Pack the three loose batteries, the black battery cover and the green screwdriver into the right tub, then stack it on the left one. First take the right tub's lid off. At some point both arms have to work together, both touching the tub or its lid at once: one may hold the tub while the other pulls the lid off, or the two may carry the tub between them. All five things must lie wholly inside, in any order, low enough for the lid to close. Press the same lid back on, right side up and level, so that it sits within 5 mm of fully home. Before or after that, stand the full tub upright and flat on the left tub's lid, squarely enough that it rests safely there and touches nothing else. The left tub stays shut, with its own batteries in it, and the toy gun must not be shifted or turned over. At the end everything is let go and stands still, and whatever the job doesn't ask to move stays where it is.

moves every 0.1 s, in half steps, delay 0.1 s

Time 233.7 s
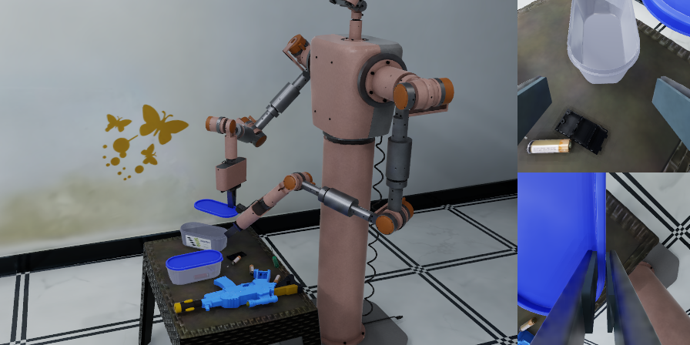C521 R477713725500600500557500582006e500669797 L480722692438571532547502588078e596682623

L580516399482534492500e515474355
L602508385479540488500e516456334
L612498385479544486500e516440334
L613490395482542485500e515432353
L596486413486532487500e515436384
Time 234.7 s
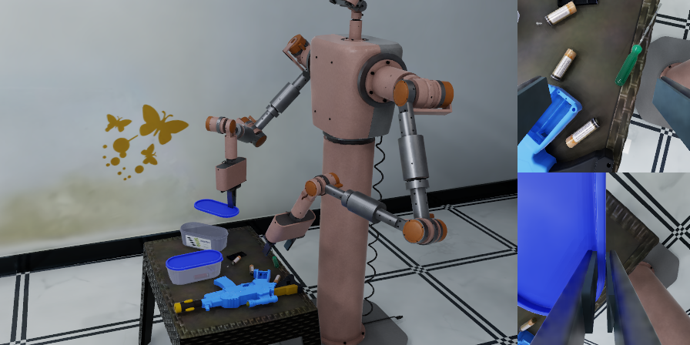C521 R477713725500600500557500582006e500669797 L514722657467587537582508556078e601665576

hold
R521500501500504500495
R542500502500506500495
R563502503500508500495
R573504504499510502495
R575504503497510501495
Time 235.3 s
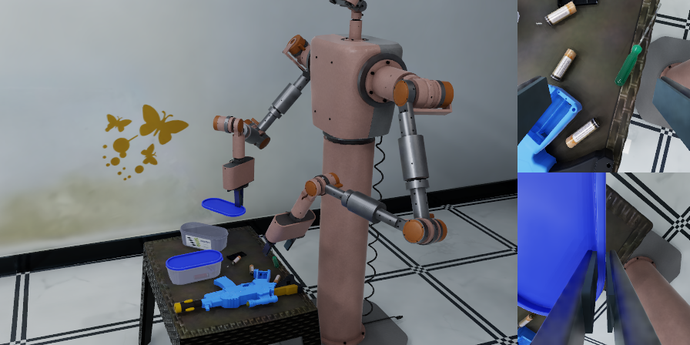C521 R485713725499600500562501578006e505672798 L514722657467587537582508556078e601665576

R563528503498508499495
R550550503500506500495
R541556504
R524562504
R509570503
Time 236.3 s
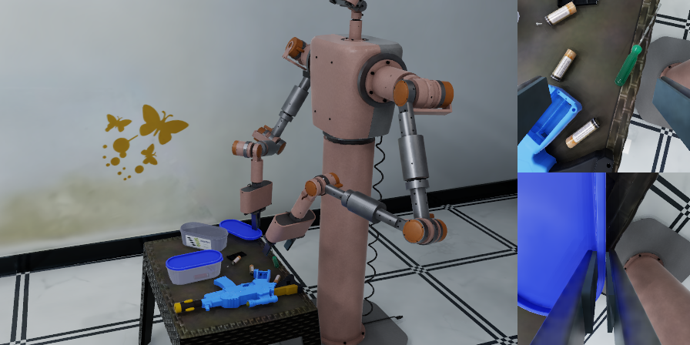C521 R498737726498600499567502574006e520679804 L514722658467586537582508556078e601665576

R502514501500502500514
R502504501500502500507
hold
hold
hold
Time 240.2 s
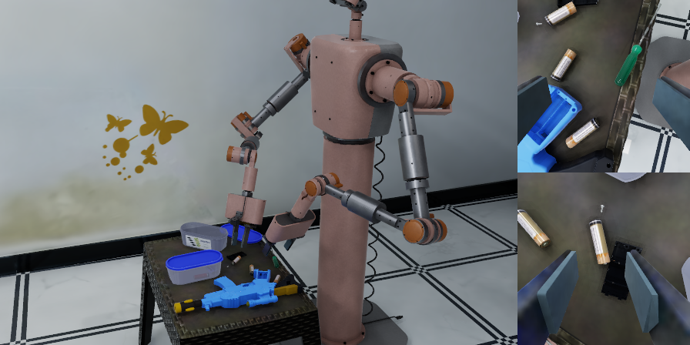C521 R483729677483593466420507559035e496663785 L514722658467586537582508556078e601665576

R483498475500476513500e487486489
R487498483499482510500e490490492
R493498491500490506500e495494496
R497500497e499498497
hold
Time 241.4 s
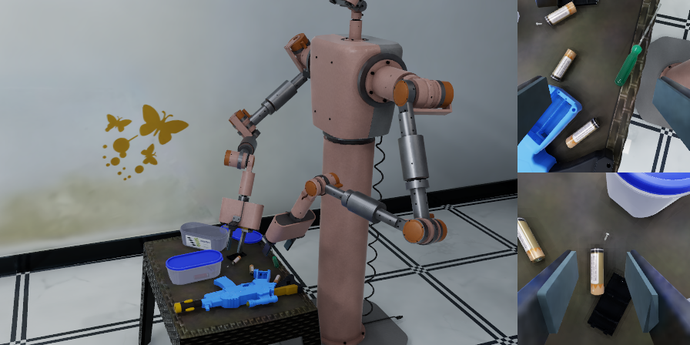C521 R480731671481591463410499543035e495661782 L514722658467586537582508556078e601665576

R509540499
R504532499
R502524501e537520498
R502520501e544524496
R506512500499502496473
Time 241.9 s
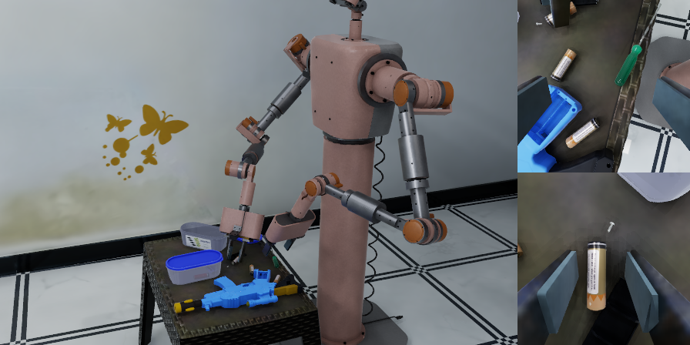C521 R481739671481591463409498542035e503666781 L514722658467586537582508556078e601665576

R503504499499500497473
R500502500500500500491
hold
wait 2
R500486500500500500504
R500472500
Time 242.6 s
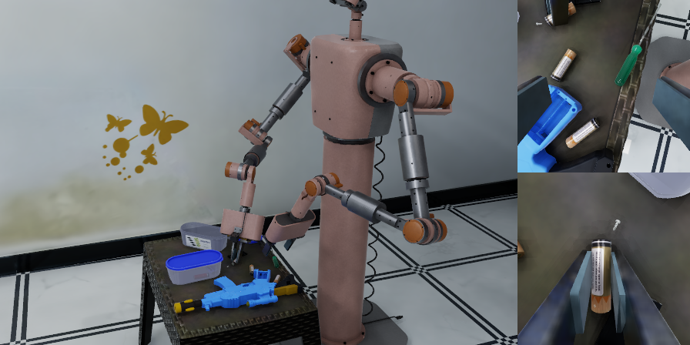C521 R481740671482591462409500542013e506668781 L514722658467586537582508556078e601665576

R500452500
R498438499e505502498
R497444497e508502496
R501458496
R503478499
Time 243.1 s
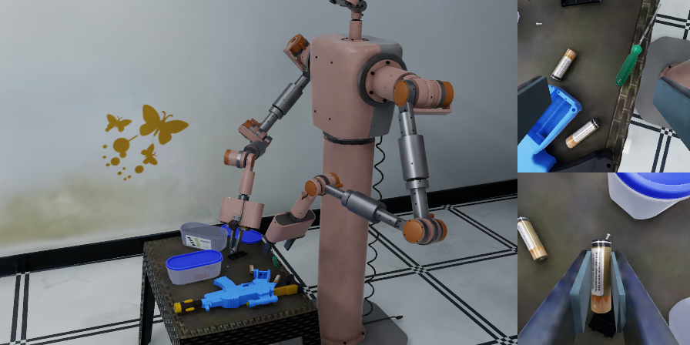C521 R481729671482591463409499542013e506667781 L514722658467586537582508556078e601665576

R498492499
hold
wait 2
R497480503500506500500
R491462507500510500500
R472464524500514500500
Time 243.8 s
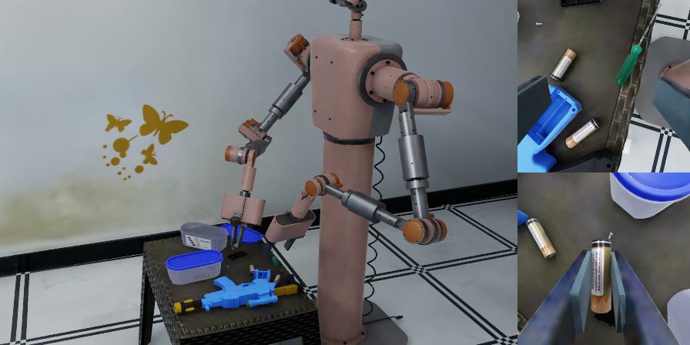C521 R481725672482591463411500545013e505667781 L514722658467586537582508556078e601665576

R456474542500520500500
R451484549499520502500
R452490547499518502500
R449496550500518500500
R448500552500518500500e475498540
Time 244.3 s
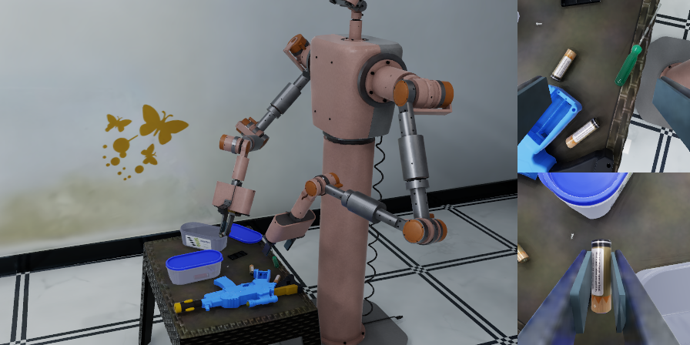C521 R470719682475591466419500559013e502667787 L514722658467586537582508556078e601665576

R445500553500518500500e473496539
R445502555500516500500
R445500553500516500500
R448500552500518500500
R448500552500518500500
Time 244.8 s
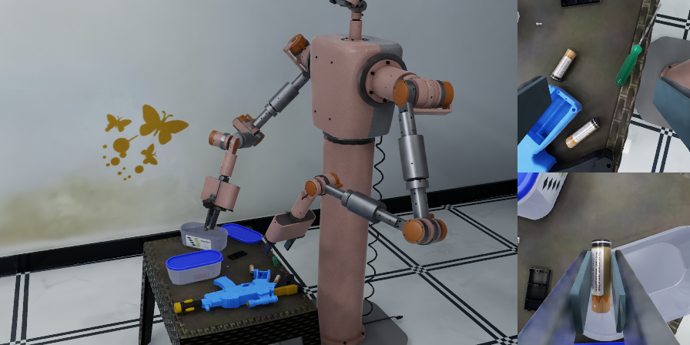C521 R457719695470591470429500571013e498667796 L514722658467586537582508556078e601665576

R447500554500518500500
R449512554502518501500
R451522551502516501500
R463520538500512500500
R483540519500508500500
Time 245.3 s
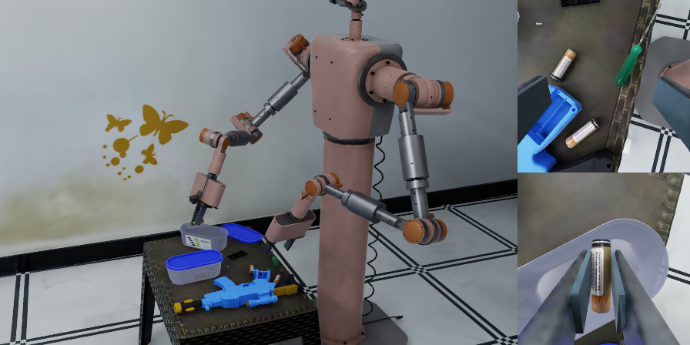C521 R444721708466591476441499580013e496667802 L514722658467586537582508556078e601665576

R496564505
R501566503
R503554503
R502542501
R502536501
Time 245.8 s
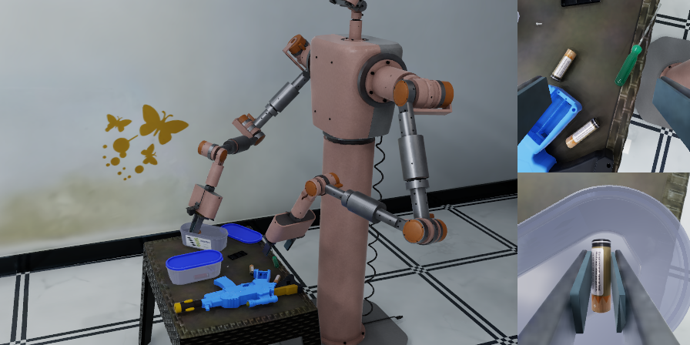C521 R442733709465591476443500582013e499669803 L514722658467586537582508556078e601665576

R502520501500500500514
R502508501500500500509
hold
hold
hold
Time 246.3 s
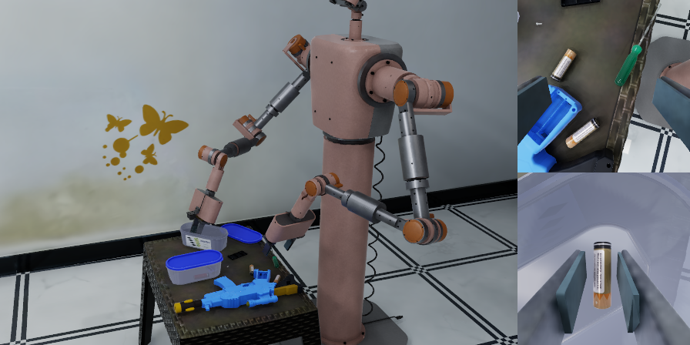C521 R442737709465591476443500582023e500670803 L514722658467586537582508556078e601665576

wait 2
R500484500
R500466500
R498444499
R498430499
R496436499
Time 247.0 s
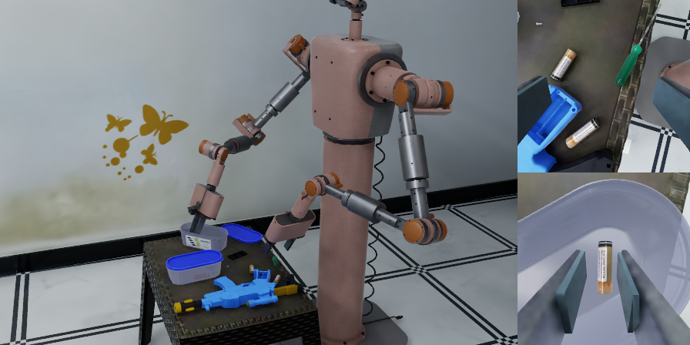C521 R444731709466591477443499582023e499669803 L514722658467586537582508556078e601665576

R496448499
R498460499500500500532
R499466497500500500532
R498480499500500500514
R498492499e492494506
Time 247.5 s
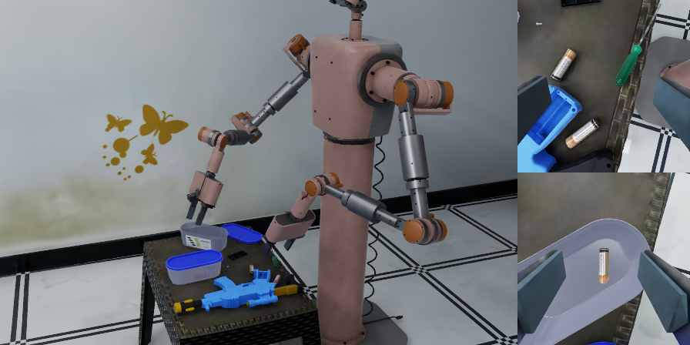C521 R443720709466591477443499582055e496667803 L514722658467586537582508556078e601665576

hold
hold
hold
hold
R517500489
R533500480501500496500
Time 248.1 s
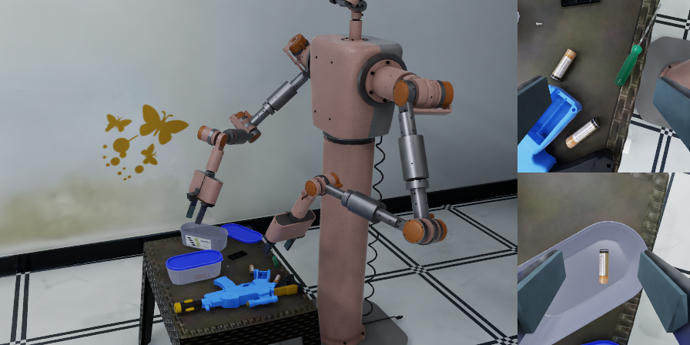C521 R443719709466591477443499582055e495666802 L514722658467586537582508556078e601665576

R551500469504500495500
R560500462504500495500
R561500460505500493500
R560500462505500493500
R562500462505500493500
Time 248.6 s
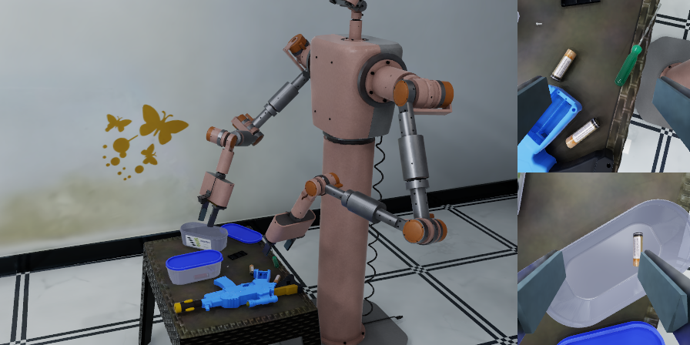C521 R456719701470593480444500583055e498667794 L514722658467586537582508556078e601665576

R563500460505500493500
R563500460505502493500
R563502460504502495500
R563502460504500495500e506488460
R556512467504500495500e503488467
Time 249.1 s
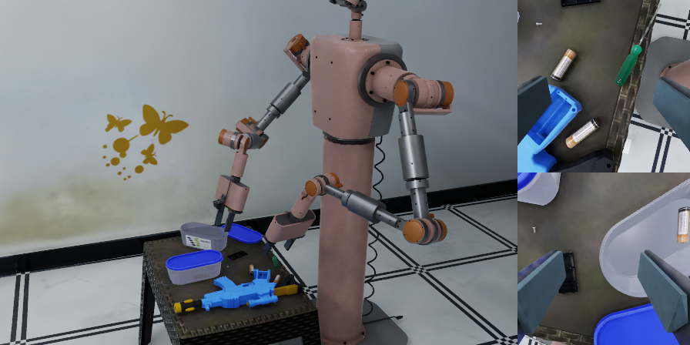C521 R472719691474595484445500584055e502666783 L514722658467586537582508556078e601665576

R542516472504498495500
R533518480
R527516482
R522514486501500498500
R513516494
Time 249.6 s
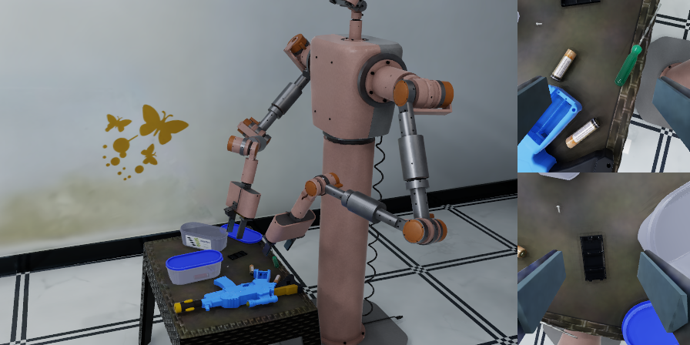C521 R481723685477596486445500583055e505665777 L514722658467586537582508556078e601665576

R504516499
R502516501
R502516501
R499516502
R500516500
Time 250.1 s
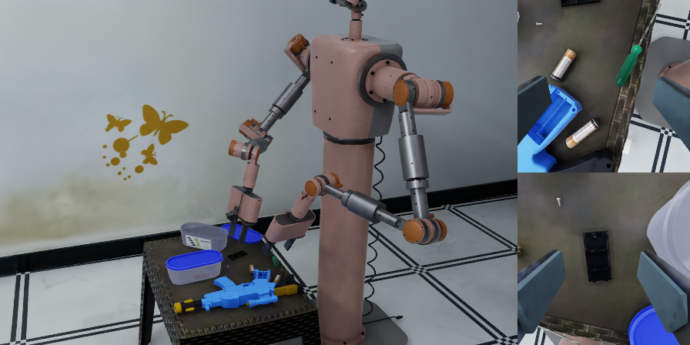C521 R482726685478596486445500583055e506666777 L514722658467586537582508556078e601665576

R502512501
R501506503
hold
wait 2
R501514496500496500494
R502526494500490500494
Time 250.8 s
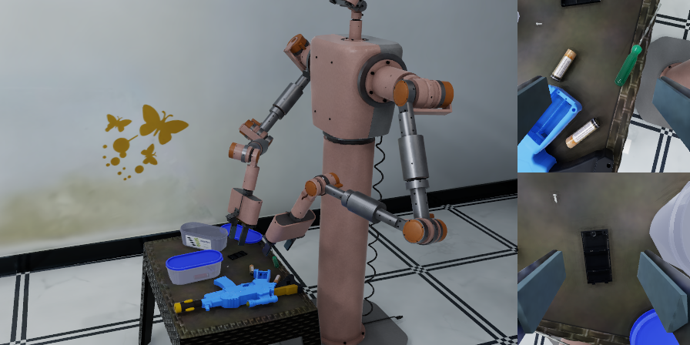C521 R482728685478596486445500583053e506666777 L514722658467586537582508556078e601665576

R503538497503486499500
R505542498503486499500
R503538499500494500500
R500532500
R500526500
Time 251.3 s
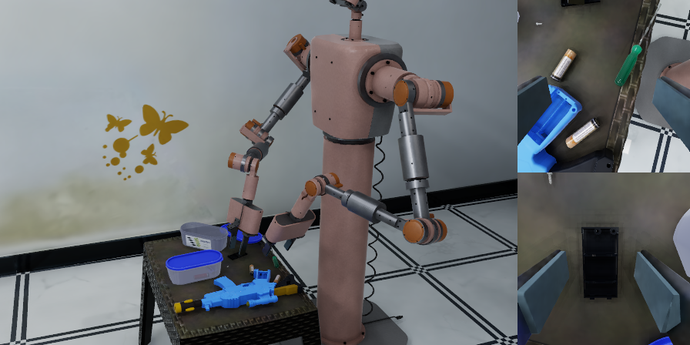C521 R482737684479597484437500578050e508667777 L514722658467586537582508556078e601665576

R501522503e520508497
R502512501500500500473e518508498
R502504501501500498473
R499500502500500500490
R500500500500500500494
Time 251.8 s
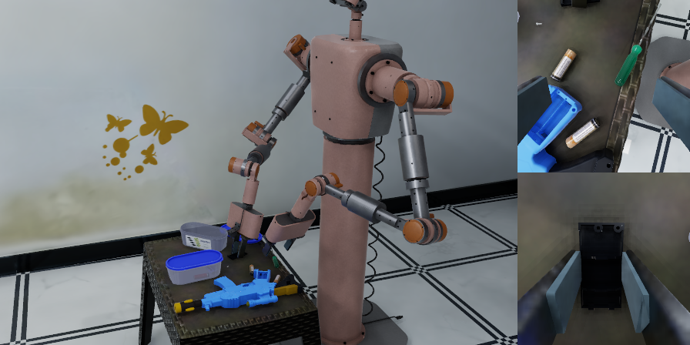C521 R482740684479597484437500578029e510668777 L514722658467586537582508556078e601665576

R500502500500500500494
R500500500500500500494
R499486502500500500504
R500472500
R501452498
R498440499
R499446497
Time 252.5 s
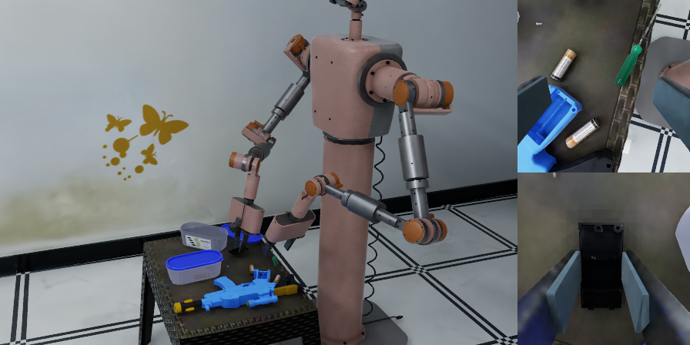C521 R483734684480597484437499577029e509668777 L514722658467586537582508556078e601665576

R499458497
R499476497
R498492499
hold
hold
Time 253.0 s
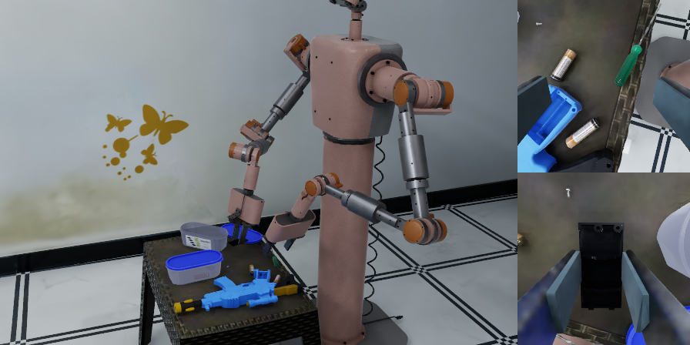C521 R483728684480597484437500577029e507666777 L514722658467586537582508556078e601665576

hold
R495478502500506500500
R487460506500512500500
R466462520500520500500
R448474535500526500500
R450484535500524500500
R447492537500524500500e465488522
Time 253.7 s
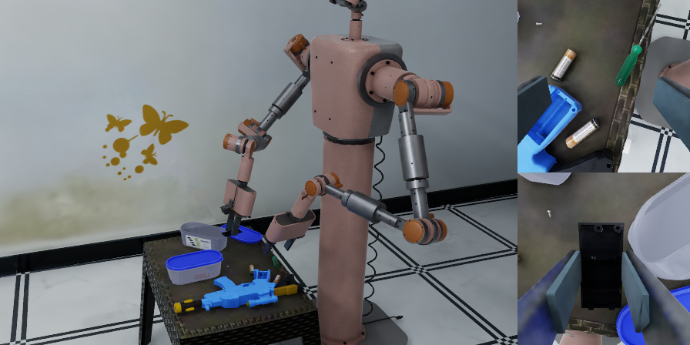C521 R476721689478597488450500586029e504665778 L514722658467586537582508556078e601665576

R441496541500524500500e462488525
R435498545501524503500
R463500527502514501500
R464500525500514500500
R450500535500522500500
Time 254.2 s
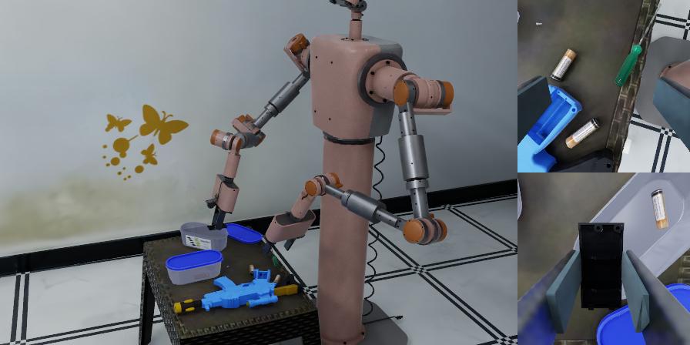C521 R464720697476597492467500594029e498664783 L514722658467586537582508556078e601665576

R438500544500526500500e471488522
R450526535500520500500e478492522
R458550528502514501500
R480540516502508501500
R495536507
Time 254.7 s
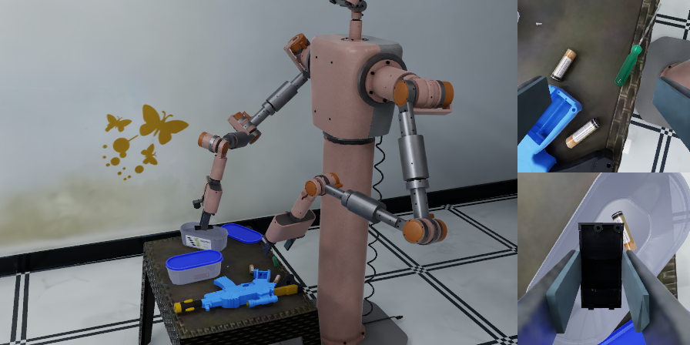C521 R452725706474597496484499599029e495662786 L514722658467586537582508556078e601665576

R499546502
R502546501
R502538501
R502522501500500500514
R501508503500500500508e494498504
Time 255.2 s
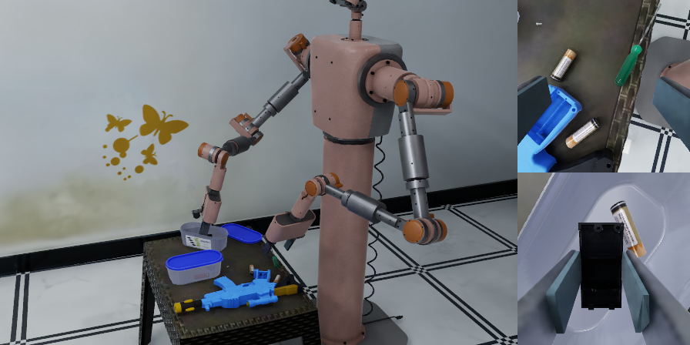C521 R451734706474597497485499599033e497664786 L514722658467586537582508556078e601665576

Re492496504
hold
hold
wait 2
R501486498
R500474500
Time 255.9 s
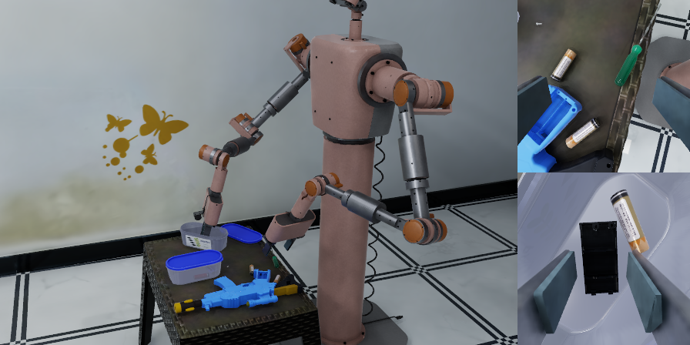C521 R452735706475597497484499599037e496664787 L514722658467586537582508556078e601665576

R500456500
R500444500
R499450497
R498462499
R500468500
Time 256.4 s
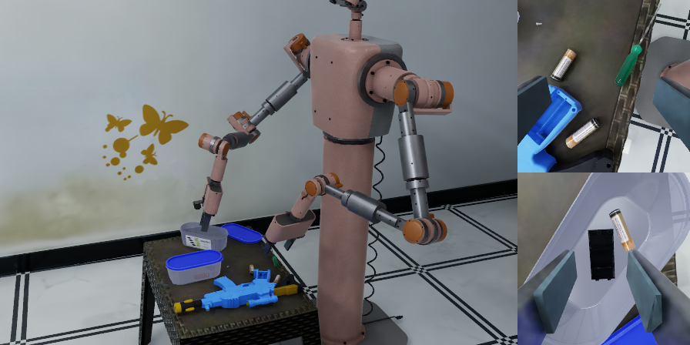C521 R452724706474597497484499599037e494662787 L514722658467586537582508556078e601665576

R500470500e480486502
R498482499e484488503
R497494501
hold
hold
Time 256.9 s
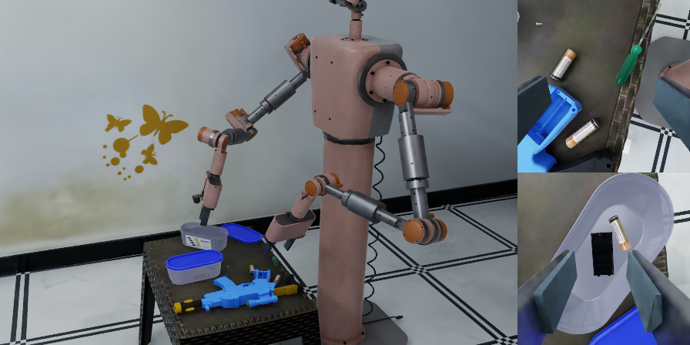C521 R452720706474597496484500599037e491660787 L514722658467586537582508556078e601665576

hold
R514500507499508497500
R528500512499514496500
R546500520498524493500
R562502528497532490500
R543502517498518493500
R542502519498518493500
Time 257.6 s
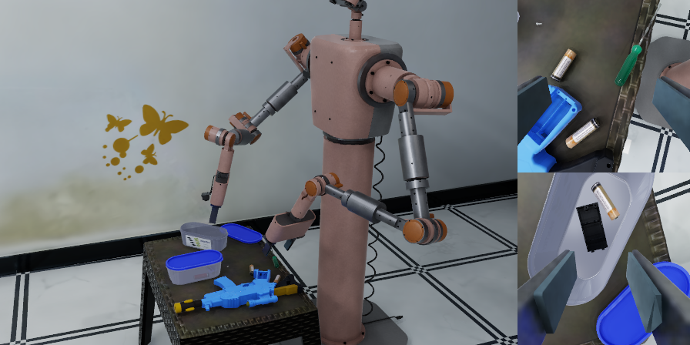C521 R461719710479598499503501600037e495664789 L514722658467586537582508556078e601665576

R557500526497530490500
R543502517498520493500e512512513
R543502517498520493500e512512513
R556502528497530490500
R542500519498520493500
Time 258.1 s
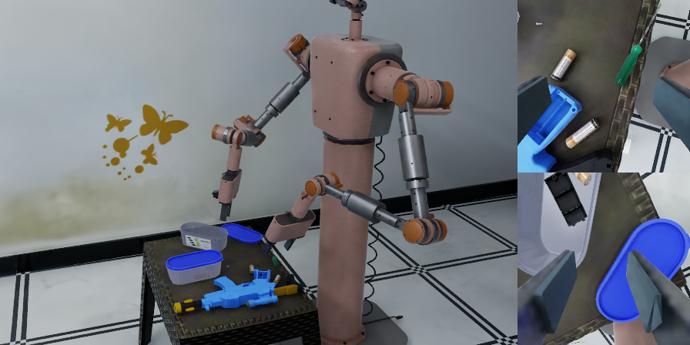C521 R473719715485599501525503597037e500667791 L514722658467586537582508556078e601665576

R544502520498520493500
R555500525497530490500
R543500517498518493500
R545500518498520493500
R555500524497530490500
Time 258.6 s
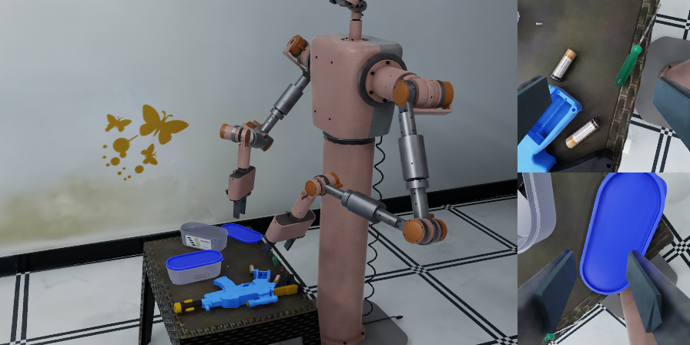C521 R484719720492600502545502589037e508672794 L514722658467586537582508556078e601665576

R544502520498520493500e522512516
R537506515498516495500e517510517
R536508517498518495500
R536508517498516493500
R529506514500514494500
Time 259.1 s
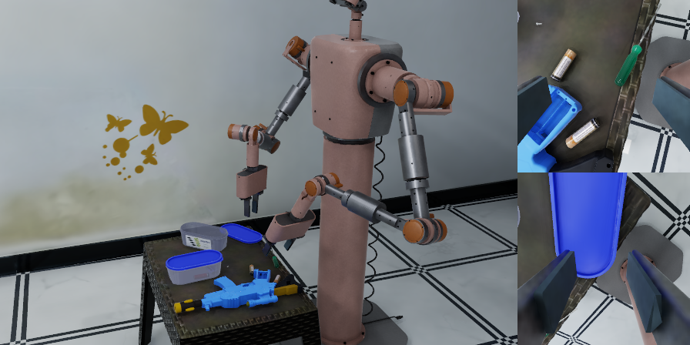C521 R495720725498600500561501579037e514676798 L514722658467586537582508556078e601665576

R516504508501508498500
R508510503
R504514501
R504516501499502497500
R504516501
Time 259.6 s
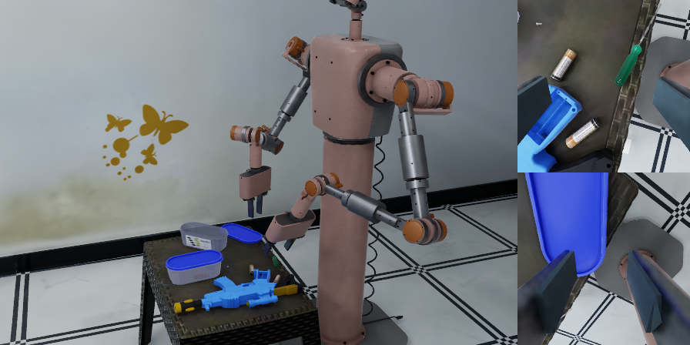C521 R498722726499600500565500576037e518677799 L514722658467586537582508556078e601665576

R504516501
R504516501
R501512503e493500508
R501506503e492498506
R501504503
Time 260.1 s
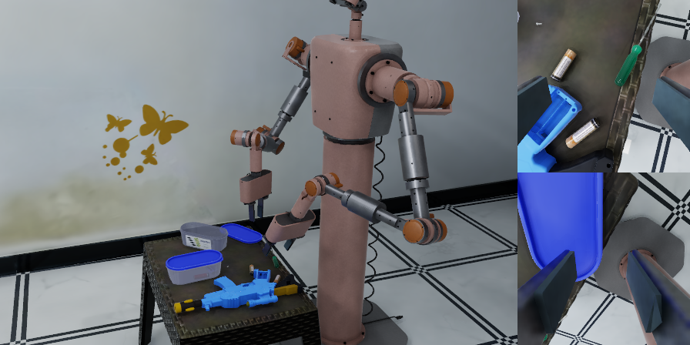C521 R499726727500600500566499575037e519678801 L514722658467586537582508556078e601665576

hold
hold
L501510509495508496500e480504508
L497530533487526489500e436510533
L493544557478548484500e385510557
L487536567472562482500e356500573
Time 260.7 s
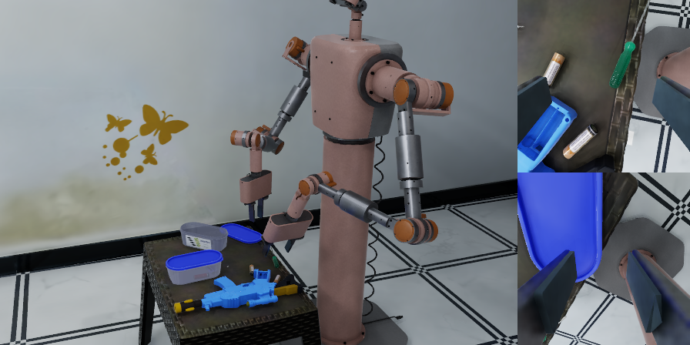C521 R499726727500600500566499575037e518678802 L515726662476590536590507543078e593666580

L486518559474560483500e360486572
L487502538483542488500e403484553
L493498514491516495500e458490523
L497498508
hold
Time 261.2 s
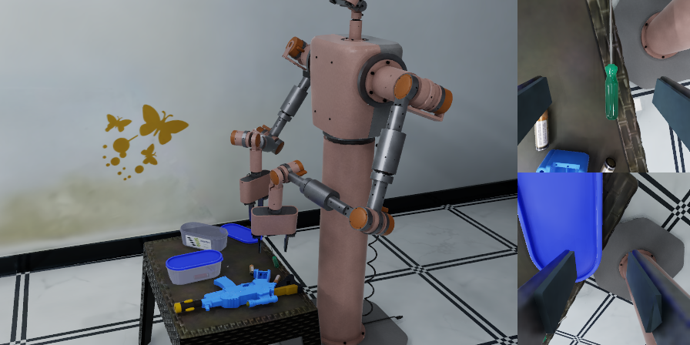C521 R499726727500600500566499575037e518678802 L513729672497596526600500508078e570664592

hold
hold
hold
L504510499500498500460
L509522499500496500460
L513526500500494500474e545536528
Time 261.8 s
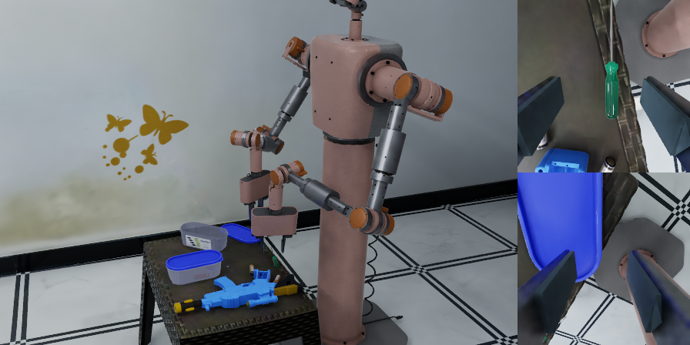C521 R499726727500600500566499575037e518678802 L513731672497597526600501509051e570665593

L508518501500496500490e546540537
L507518505503496499495
L503520503
L502520501e532526535
L504518501e537532545
